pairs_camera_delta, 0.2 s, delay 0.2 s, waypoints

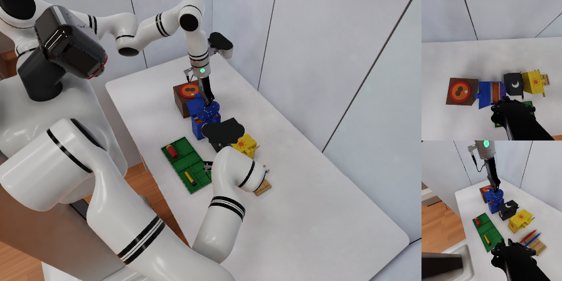R 16 75 804, -12 6 99, 99 4 12, 15. L -12 -133 936, 10 56 82, 46 70 -54, 4. Camera 847, 0 -61 -80

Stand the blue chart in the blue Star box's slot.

R: position x=+0 y=+0 z=+1 rotation rx=+0.0 ry=+0.2 rz=+0.6 grip=-1 | L: position x=+1 y=+13 z=+10 rotation rx=+0.4 ry=+0.3 rz=+0.9 grip=-4
